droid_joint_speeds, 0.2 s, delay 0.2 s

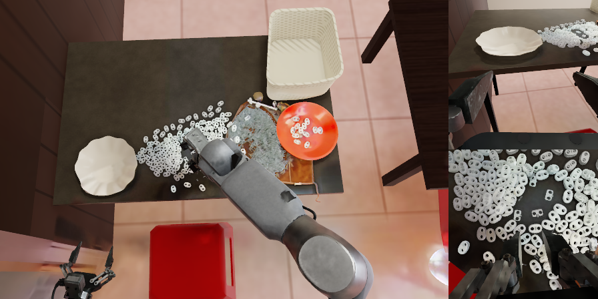R joints 39 64 -95 69 104 -40 -5, 661 -80 67, 30 25 -92, 67 -74 1, 27. L joints 100 -72 -30 -128 -12 12 0, 413 198 91, 94 -18 -29, -18 -98 1, 88. Camera 322 -158 1187, 31 -1 -95, -4 -100 0

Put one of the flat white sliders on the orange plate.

[0.01, 0.37, -0.39, -0.46, 0.08, 0.03, -0.47, 0.70, 0.00, 0.00, 0.00, 0.00, 0.00, 0.00, 0.00, 0.00]
